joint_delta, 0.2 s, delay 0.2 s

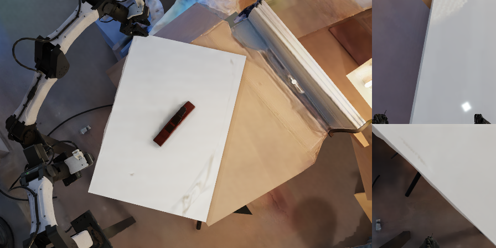R joints 82 87 53 -52 32 87, 126 13 71, 53 -2 -85, -11 -99 -5, 0. L joints 19 155 148 -61 48 44, 588 302 76, 47 -62 -63, -64 -73 24, 51. Camera 368 -275 1406, 10 14 -98, 82 -57 0

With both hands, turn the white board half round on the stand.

R500511501496523500500 L500500500500500500501
